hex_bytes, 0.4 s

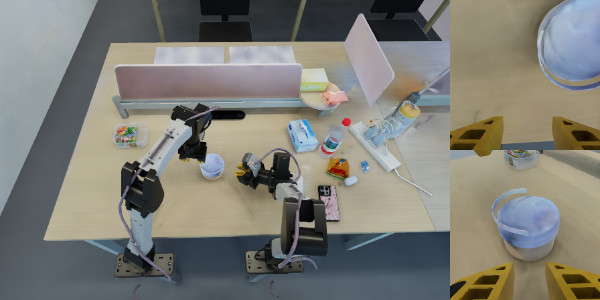R 64 864 435, -84 36 42, 45 2 89, 22. L -108 817 457, -3 100 -2, 99 2 -11, 36. Camera 979, 1 85 52, 100 -1 0

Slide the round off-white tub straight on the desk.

6497ED9D66BF87C82BC2A8038017F180080E7FF99F
